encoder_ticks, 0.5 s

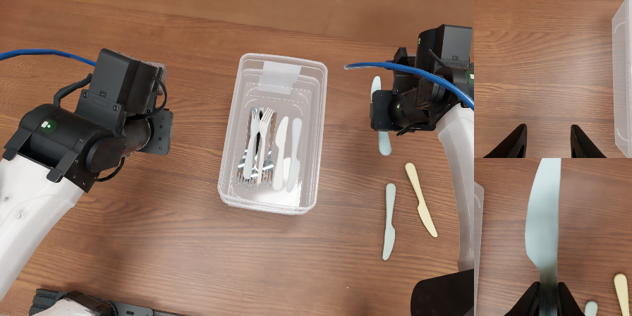R joints 3 115 106 -63 -1 -5, 459 -231 168, 32 2 -95, 12 -99 2, 14. L joints -14 84 79 -57 -8 -13, 347 181 226, 49 1 -87, 1 -100 0, 32. Camera 141 3 754, 30 5 -95, 17 -99 0
2084,3354,3258,1333,2038,1991,14,1886,3003,2949,1396,1961,1895,32

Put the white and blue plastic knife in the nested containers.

2354,3322,3338,1186,2239,2254,0,1886,3003,2949,1396,1961,1895,32
